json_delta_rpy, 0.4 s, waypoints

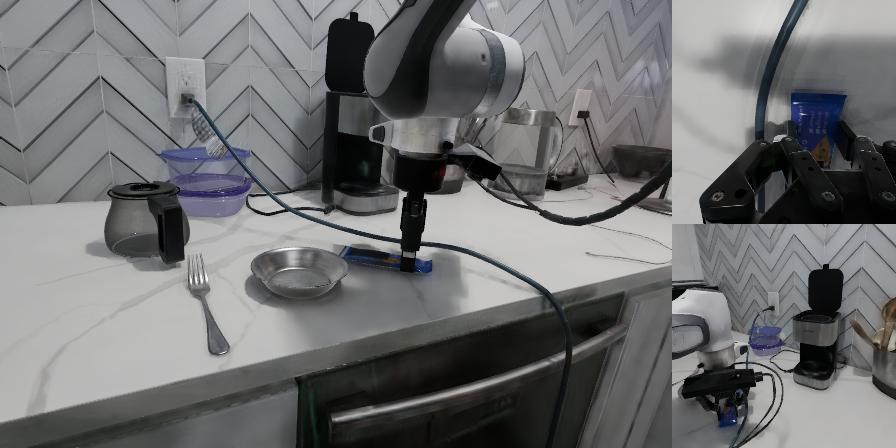R 472 -96 15, -1 0 -100, -72 70 0, 38. Camera 49 325 262, 79 -53 -32, -54 -84 6

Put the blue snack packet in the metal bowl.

{"arm": {"position": {"x": -6.1, "y": 3.8, "z": 10.0}, "rotation": {"roll": 0.1, "pitch": -0.5, "yaw": 1.3}, "grip": 0.00}}
